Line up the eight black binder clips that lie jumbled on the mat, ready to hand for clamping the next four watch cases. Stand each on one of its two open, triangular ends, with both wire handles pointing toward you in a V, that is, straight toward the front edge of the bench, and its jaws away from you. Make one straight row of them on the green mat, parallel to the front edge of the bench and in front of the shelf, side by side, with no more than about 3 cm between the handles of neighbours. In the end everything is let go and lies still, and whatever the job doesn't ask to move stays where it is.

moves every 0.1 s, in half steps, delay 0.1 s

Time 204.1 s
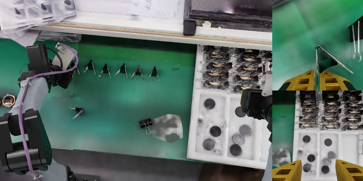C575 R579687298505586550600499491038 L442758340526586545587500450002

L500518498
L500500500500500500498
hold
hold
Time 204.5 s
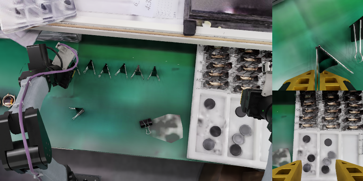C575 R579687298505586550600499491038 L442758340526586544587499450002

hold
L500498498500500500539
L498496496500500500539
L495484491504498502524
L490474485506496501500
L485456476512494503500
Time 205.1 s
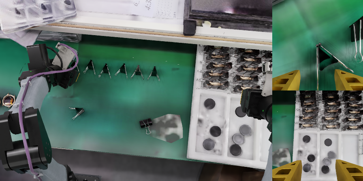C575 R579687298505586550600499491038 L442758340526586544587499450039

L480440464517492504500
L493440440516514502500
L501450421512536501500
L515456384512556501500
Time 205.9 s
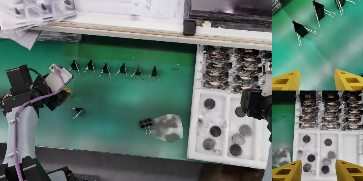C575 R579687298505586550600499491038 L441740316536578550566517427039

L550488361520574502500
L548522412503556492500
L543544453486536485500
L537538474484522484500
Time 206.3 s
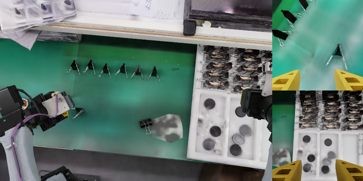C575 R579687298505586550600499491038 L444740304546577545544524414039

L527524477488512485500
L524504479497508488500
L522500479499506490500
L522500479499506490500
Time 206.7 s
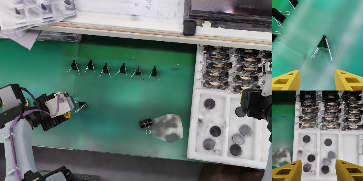C575 R579687298505586550600499491038 L445743304548578540542519411039

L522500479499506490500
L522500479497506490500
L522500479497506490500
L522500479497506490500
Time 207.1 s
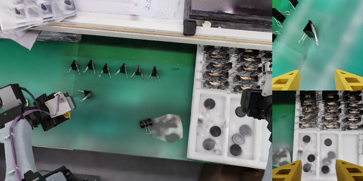C575 R579687298505586550600499491038 L445743304548578540542519411039

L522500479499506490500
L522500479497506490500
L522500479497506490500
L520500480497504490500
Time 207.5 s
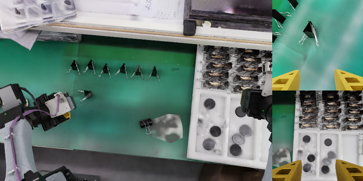C575 R579687298505586550600499491038 L445743304549578540542519411039

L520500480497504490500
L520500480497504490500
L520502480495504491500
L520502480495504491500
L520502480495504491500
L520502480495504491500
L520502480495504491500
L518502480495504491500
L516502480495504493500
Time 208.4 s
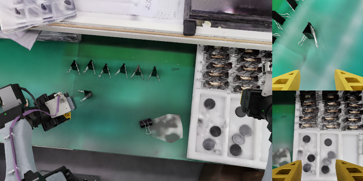C575 R579687298505586550600499491038 L446743303551577539541518411039

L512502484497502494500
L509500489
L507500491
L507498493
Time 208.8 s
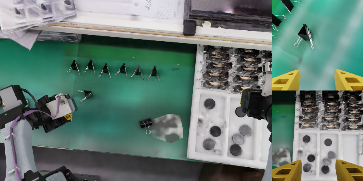C575 R579687298505586550600499491038 L447743302552576538541517410039

L505500493
L509482521502504496500
L512466547501508494500
L518466588507512493500
L524474616511512495500
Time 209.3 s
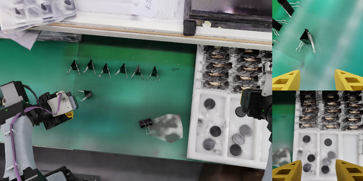C575 R579687298505586550600499491038 L448741308555576536536518408039

L531504577499510492500
L533524540489510493500
L518518516491504493500
L506506513
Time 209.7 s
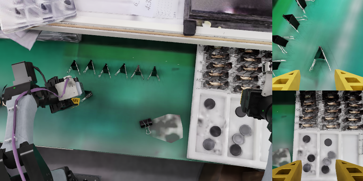C575 R579687298505586550600499491038 L454744315560575527528512405039

L498494514
L496490515
L496492515
L496492515
L496492515
L496492515
L496492515
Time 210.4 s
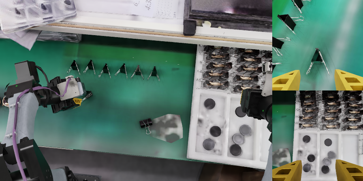C575 R579687298505586550600499491038 L455744315561575527528512405039

L495494513
L497496508
L497498506
L498498504
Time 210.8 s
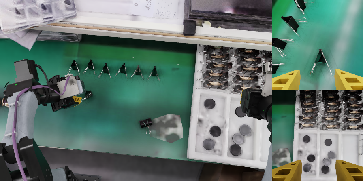C575 R579687298505586550600499491038 L455743316561574528529512405039

L498500504
L498500502
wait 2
L502514504494502501500
L517542508483506496500
L529570509473512493500
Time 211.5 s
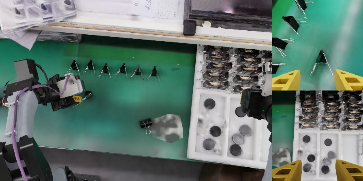C575 R579687298505586550600499491038 L455745317562574526529509405039

L533570504473514493500
L522542499484510498500
L510510501496504500500
L504496502
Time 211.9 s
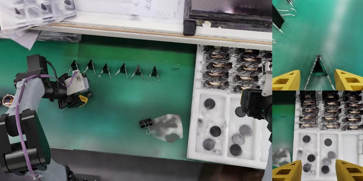C575 R579687298505586550600499491038 L459755318565575513524496403039

L504496500
L504498498
L504498498
L504498498
L504498498
L504496498
L504498498
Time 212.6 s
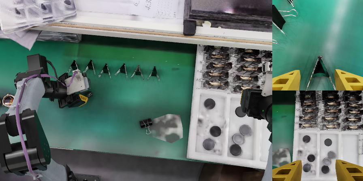C575 R579687298505586550600499491038 L459755318565575513524497403039

L502498498
hold
hold
hold
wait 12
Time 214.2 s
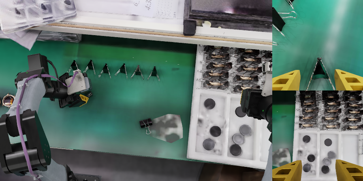C575 R579687298505586550600499491038 L459754318565575514523497403039

hold
hold
L500502498498500500460
L500500498498500500460
L500500498500500500482
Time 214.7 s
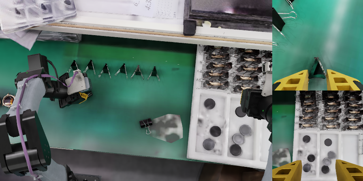C575 R579687298505586550600499491038 L459754318565575513523497403019

L498502498500500500482
L498502498500500500482
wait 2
L495480511510496503490
L491456523521490506490
L519438526525480507490
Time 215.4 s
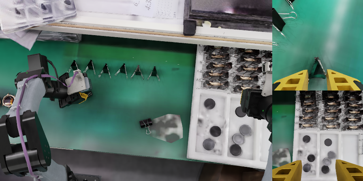C575 R579687298505586550600499491038 L459752319564575516524501403019

L549434524523470505490
L598446513513452494490
L626454513508434485490
L641460520503420477490
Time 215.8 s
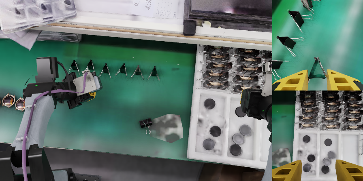C575 R579687298505586550600499491038 L473742316559574531536509407019

L643454536503410473490
L639456554503404471490
L632460563501400472490
L619480573498398480490
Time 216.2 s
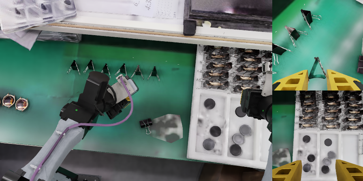C575 R579687298505586550600499491038 L500739312552573545563503422019

L613494586496396486490
L607500608503396488490
L600506619509398489490
L578522620511408489490
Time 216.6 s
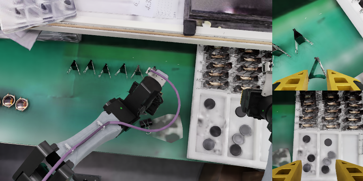C575 R579687298505586550600499491038 L522741322533575557588498453019

L559536610511416489490
L533546579509440493490
L523550556508460497490
L508534533508476499490
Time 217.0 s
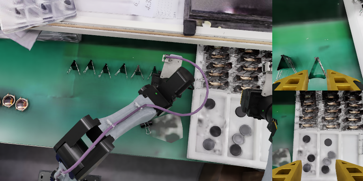C575 R579687298505586550600499491038 L531748333517574565598495481019

L505518526508484501490
L505506524510490501490
L507502523510492501490
L507504521508492501490
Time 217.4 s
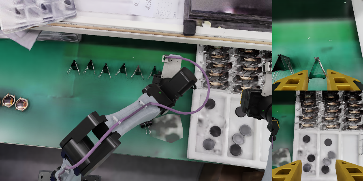C575 R579687298505586550600499491038 L531749334514574566599495484019

L507504521508492501490
L507506521508494501490
L506508519508494501490
L506508519508494501490
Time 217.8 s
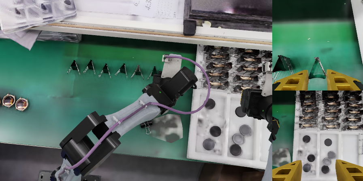C575 R579687298505586550600499491038 L531749334514574566599495485019

L506508519508494501490
L506510519508494501490
L506508519508494501490
L506506517508494501490
L508502517508496499490
L508500517508496499490
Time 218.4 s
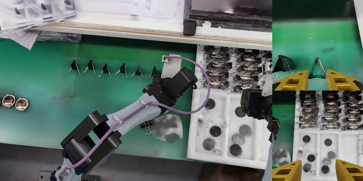C575 R579687298505586550600499491038 L531750334513574566599496485019

L508500517508496499490
L508502517508496499490
L508500517508496499490
L508502517508496499490
L508502517508496499490
L508502517508496499490
L508502517508496499490
L510502517508496499490
L510500515508496497490
L507496511506498497490
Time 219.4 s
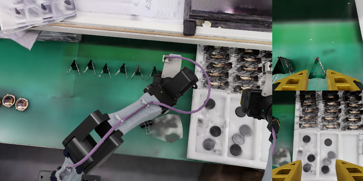C575 R579687298505586550600499491038 L531751335511573567599497486019

L505494509
L505494507
L505494507
L503500508502500500490
L503506506500500500490
L503506506
L500510504498500502490
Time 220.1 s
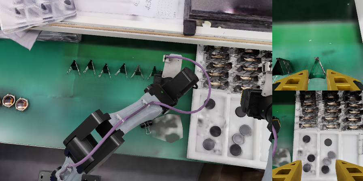C575 R579687298505586550600499491038 L531751335511573567599497486019

L500514504
L500514504
L500518504
L500518504498500502490
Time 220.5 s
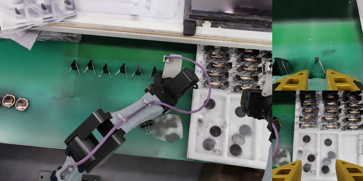C575 R579687298505586550600499491038 L531752335511574567599498487019

L500518504
L502518504498500502490
L502518504498500502490
L502522504498500502490
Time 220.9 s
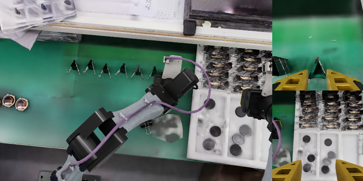C575 R579687298505586550600499491038 L531754335510574566599499487019

L500528502496500504490
L498532502495500505490
L500500500500500500490
L500500500
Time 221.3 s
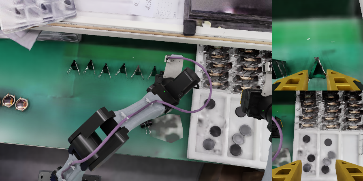C575 R579687298505586550600499491038 L532754336510574567599499487019

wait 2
L498500498500500500514
L498496496500500500514
L497486488502502498512
L496476482
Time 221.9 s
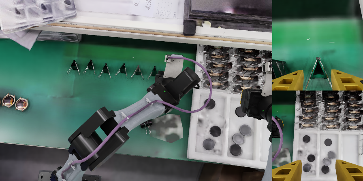C575 R579687298505586550600499491038 L532754336510574567599499487031

L493458471504504496500
L490438463505506491500
L478442448495516507500
L469458441483524524500
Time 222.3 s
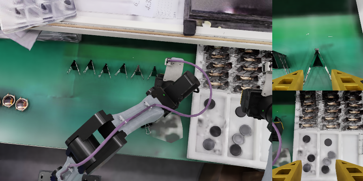C575 R579687298505586550600499491038 L532750332512573567599498484031

L461476424472532539500
L457484410465540548500
L457472392463544549500
L454458383461546549500
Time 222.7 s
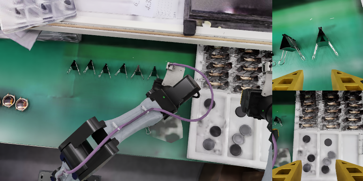C575 R579687298505586550600499491038 L527749321505583555594515470031

L449454377461548549500
L445458374460548551500
L439468374458546553500
L435470375458546553500
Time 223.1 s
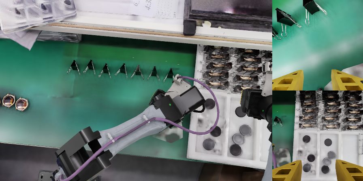C575 R579687298505586550600499491038 L524744306496591542581528448031

L436474381458546553500
L434476387458544553500
L445480410461540549500
L451490429465536546500
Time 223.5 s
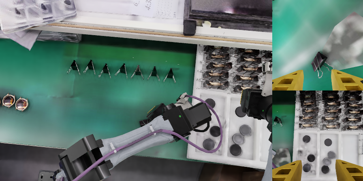C575 R579687298505586550600499491038 L520741291483594530561534428031

L459520462470520540500
L462550484476506535500
L467544490479502527500
L470524487484502518500
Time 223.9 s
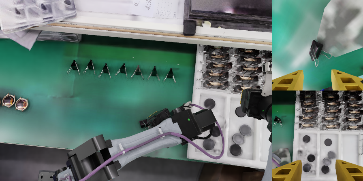C575 R579687298505586550600499491038 L518746288473593525551536422031

L472504487487502512500
L473500489487500510500
L473500489487500510500
L473500489487500510500
L473500489489500509500
L473500489489500509500
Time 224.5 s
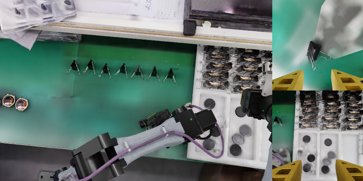C575 R579687298505586550600499491038 L518746288472593524550535421031

L475498489489500509500
L475498489489500509500
L475498489491500509500
L477498491491500509500
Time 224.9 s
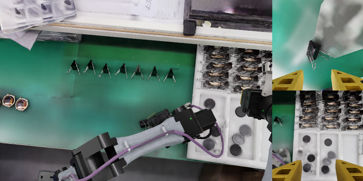C575 R579687298505586550600499491038 L518746288472593523550535421031

L477498491491500509500
L477498491491500509500
L477498491491500509500
L477498491491500509500
L481498492493500507500
L487500493495502505500
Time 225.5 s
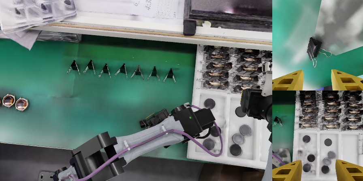C575 R579687298505586550600499491038 L516746287470593521550534420031

L493500495
L496500496
L496500496
L496500496
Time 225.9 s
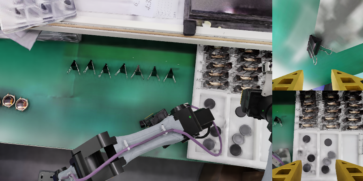C575 R579687298505586550600499491038 L516746287469593520549534419031

L496500496
L496500498
L496500498
L486522504497496508500
L465560514490490521500
L456578517487486528500
L461570513489490525500
L476540501494496515500
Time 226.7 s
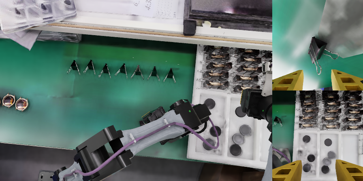C575 R579687298505586550600499491038 L511754290459590513550534420031

L493512495
L498506496
L498506496
L498506496
L498506496
L498506496
L498506496
L498506496
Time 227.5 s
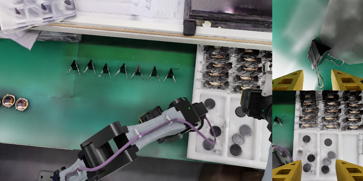C575 R579687298505586550600499491038 L510755290457590512550534420031

L498504498
hold
hold
hold
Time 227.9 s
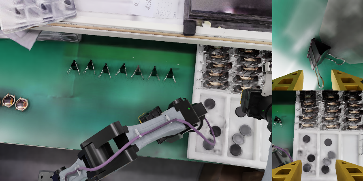C575 R579687298505586550600499491038 L509756289457589512549534420031

hold
L502502502500498500468
L502502502500498500468
L502502502500500500489
L513514492495496495500
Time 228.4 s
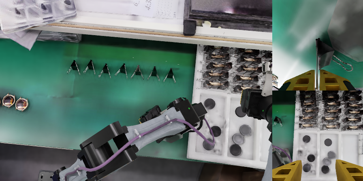C575 R579687298505586550600499491038 L508754291454588515547538420002

L513514492495496495500
L513514494495496495500
L511514495495496495499
L511514495495496495499
L529496503502498480499
L544478511510500467499
L537460528521504453499
L531444545529506440499
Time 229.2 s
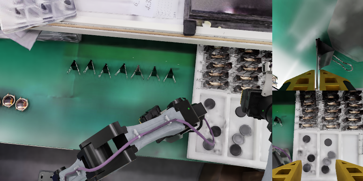C575 R579687298505586550600499491038 L509754291459590517549537421002

L497432565540506431499
L470428584548504426499
L443432599553506423499
L440430608557508421499
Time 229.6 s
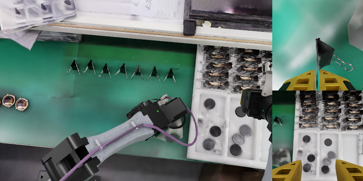C575 R579687298505586550600499491038 L498747297485594531560534427002

L437428616563512422499
L434422622570516423499
L426418629576520427499
L422412630580522430499
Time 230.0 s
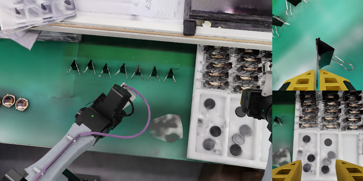C575 R579687298505586550600499491038 L476745309510586550574527438002

L419410630583524436499
L416404627586528440499
L411406621586526442499
L407416616582524444499
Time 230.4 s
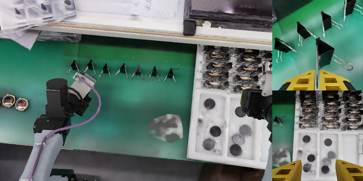C575 R579687298505586550600499491038 L453744324529565570585517450002

L413436601575524455499
L418442590571524466499
L421464586556522483499
L416480588544516497499
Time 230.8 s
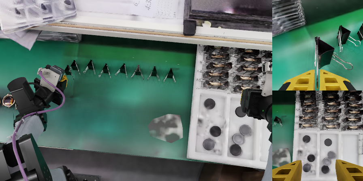C575 R579687298505586550600499491038 L436751334541546579588501453002

L440494571530512501499
L469510544516508498499
L493494525516508498499
L495474523518508502499
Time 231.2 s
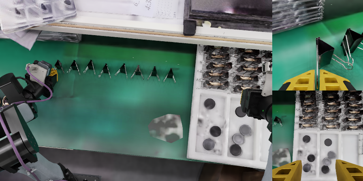C575 R579687298505586550600499491038 L429759339543545578588496453002

L493456527525508505499
L493454527525508505499
L491454527525508505499
L491456527523508505499
